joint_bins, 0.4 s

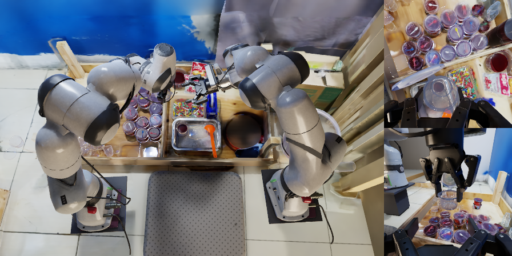R joints 43 41 -22 -118 105 95 -155, 443 20 286, -17 96 -22, 98 18 0, 88. L joints -73 18 35 -129 -8 142 -103, 437 106 299, 5 8 -100, 94 -35 2, 59. Camera -256 6 1489, 40 -1 -92, -5 -100 -1

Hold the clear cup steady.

128 128 128 128 128 128 128 255 127 128 128 128 129 129 126 55
